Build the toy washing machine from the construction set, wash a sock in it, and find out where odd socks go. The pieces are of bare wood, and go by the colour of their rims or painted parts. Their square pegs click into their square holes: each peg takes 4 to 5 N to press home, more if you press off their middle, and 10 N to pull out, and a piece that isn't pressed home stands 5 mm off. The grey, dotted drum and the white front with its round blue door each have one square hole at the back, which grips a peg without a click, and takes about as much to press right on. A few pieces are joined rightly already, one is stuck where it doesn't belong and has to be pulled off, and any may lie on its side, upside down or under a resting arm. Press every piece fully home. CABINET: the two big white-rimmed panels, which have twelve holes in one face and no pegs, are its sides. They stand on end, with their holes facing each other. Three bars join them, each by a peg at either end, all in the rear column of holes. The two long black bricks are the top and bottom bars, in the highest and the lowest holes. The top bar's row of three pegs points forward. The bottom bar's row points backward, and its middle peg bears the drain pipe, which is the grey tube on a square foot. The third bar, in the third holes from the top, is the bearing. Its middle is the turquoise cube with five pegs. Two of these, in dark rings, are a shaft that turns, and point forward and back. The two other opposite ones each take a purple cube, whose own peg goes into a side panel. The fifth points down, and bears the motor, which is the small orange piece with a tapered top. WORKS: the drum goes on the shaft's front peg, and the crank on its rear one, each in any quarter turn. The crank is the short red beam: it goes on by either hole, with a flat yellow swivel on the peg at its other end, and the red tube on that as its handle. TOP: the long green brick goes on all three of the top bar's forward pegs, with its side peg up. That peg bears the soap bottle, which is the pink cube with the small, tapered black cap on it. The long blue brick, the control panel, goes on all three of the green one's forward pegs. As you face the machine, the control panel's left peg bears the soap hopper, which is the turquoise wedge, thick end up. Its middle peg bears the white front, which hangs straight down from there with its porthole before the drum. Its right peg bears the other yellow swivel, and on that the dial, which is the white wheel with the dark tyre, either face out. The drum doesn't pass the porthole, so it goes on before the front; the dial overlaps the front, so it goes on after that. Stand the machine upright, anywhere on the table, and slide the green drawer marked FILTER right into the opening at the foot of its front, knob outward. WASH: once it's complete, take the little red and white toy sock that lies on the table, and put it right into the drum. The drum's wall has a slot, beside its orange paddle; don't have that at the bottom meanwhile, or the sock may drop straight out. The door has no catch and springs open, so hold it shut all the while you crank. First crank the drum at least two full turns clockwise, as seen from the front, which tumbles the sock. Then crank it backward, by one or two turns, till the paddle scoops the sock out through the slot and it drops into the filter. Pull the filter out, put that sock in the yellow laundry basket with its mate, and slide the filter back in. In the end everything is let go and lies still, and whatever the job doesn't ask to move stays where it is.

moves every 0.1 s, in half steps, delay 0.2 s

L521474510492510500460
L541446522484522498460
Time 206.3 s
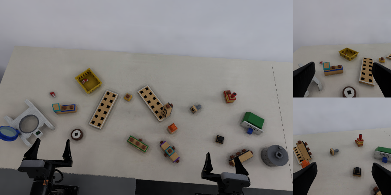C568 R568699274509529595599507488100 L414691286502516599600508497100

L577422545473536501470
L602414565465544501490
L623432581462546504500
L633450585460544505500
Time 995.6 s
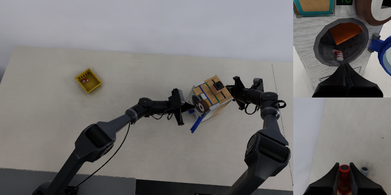C568 R594724355467570563534572439017 L552724330593534512513499401000

L509486494
L509486494
L509486494
L509486494
L509486494
L509486494
L513482496
L517478497
L517482500
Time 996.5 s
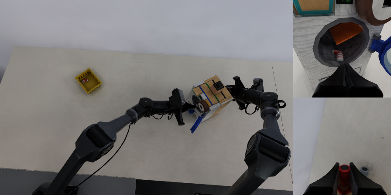C568 R594724355467570563534572439017 L553724330593534512513499401000

L514490503
L513498504
L511500506
L514500506
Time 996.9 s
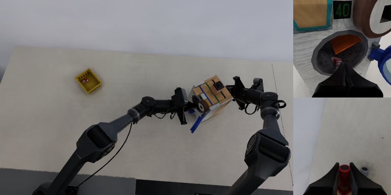C568 R594724355467570563534572439017 L555721330593533512513500401000

L517498506
L518496507
L518496507
L517496506
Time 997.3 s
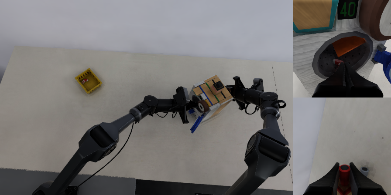C568 R594724355467570563534572439017 L557721331593534512513500401000

L514498506
L513498504
L510498504
L506498503
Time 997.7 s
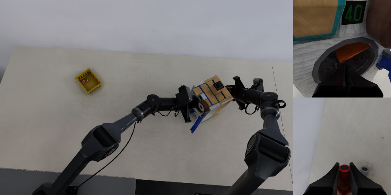C568 R594724355467570563534572439017 L560721332593534512512500401000

hold
L492494500
L479492498500498500500
L468490492
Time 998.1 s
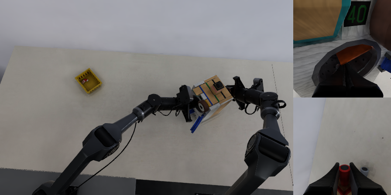C568 R594724355467570563534572439017 L560721333593534512512500401000

L461488488
L458482485
L458478485
L463472485
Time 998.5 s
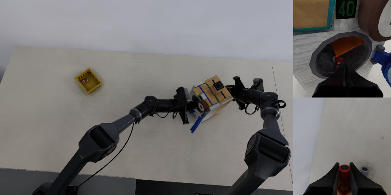C568 R594724355467570563534572439017 L556722330593535512513498401000

L478468491503502494500
L482468493503502494500
L485472493503502494500
L482474493
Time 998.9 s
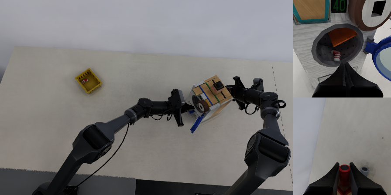C568 R594724355467570563534572439017 L551721328592536512514498401000

L482472493
L482472493
L485472493
L486474494
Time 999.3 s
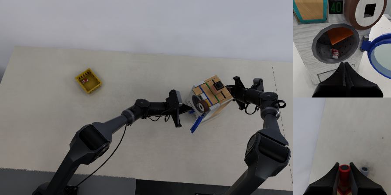C568 R594724355467570563534572439017 L548720326593536512514498401000

L492476497
L496478499
L497478500
L497478500
